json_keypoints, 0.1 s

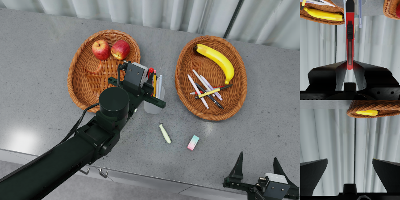R 245 -256 174, 100 -4 -6, 4 100 0, 84. L 432 53 222, 91 -36 -19, 36 93 -5, 12. Camera 93 10 775, 42 5 -90, 14 -99 1
{"right": {"points": [125.1, -251.0, 181.3, 242.5, -308.3, 174.3, 247.1, -204.6, 174.2]}, "left": {"points": [322.4, 96.9, 245.0, 437.6, 68.4, 221.3, 426.1, 38.5, 222.8]}}

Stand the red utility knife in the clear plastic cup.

{"right": {"points": [125.1, -251.1, 181.4, 242.4, -308.4, 174.4, 247.1, -204.7, 174.3]}, "left": {"points": [328.7, 97.2, 227.0, 443.5, 65.4, 209.5, 436.7, 46.6, 210.5]}}
